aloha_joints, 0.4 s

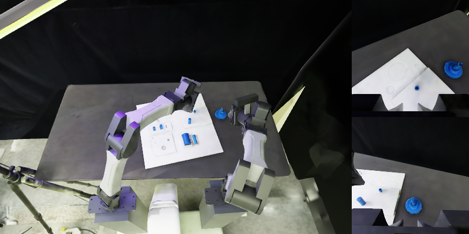R joints -27 65 37 -4 -37 -20, 325 -311 140, 87 23 -42, 26 -97 0, 26. L joints -44 121 100 -24 -9 -9, 408 -115 107, 61 -37 -70, -52 -85 0, 26. Camera -196 -26 926, 56 -2 -83, -6 -100 -2
[-0.763, 2.108, 1.750, -0.426, -0.154, -0.149, 0.35, -0.463, 1.136, 0.651, -0.070, -0.642, -0.357, 0.36]

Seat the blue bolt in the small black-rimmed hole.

[-0.746, 2.263, 1.830, -0.355, 0.005, 0.006, 0.35, -0.463, 1.136, 0.651, -0.070, -0.642, -0.357, 0.36]
